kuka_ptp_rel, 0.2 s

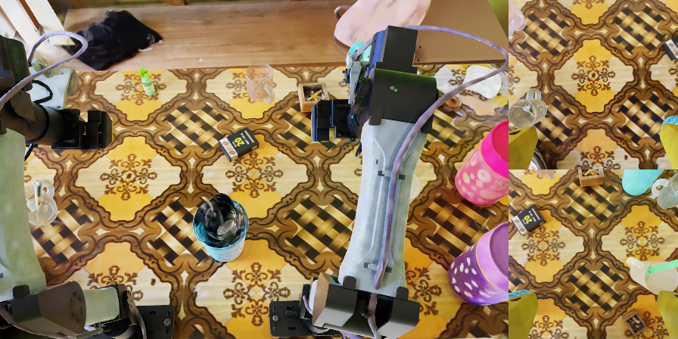R joints -14 77 98 -84 -5 -10, 269 -250 322, 47 -2 -88, -4 -100 0, 94. L joints 12 77 98 -83 6 12, 276 238 322, 48 -1 -88, -3 -100 -1, 94. Camera -121 -70 878, 49 -1 -87, -3 -100 -1

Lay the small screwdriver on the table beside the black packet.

L: PTP_REL {A1 1.94, A2 -2.63, A3 -4.70, A4 4.03, A5 1.04, A6 2.39}
L: GRIP(54.8)
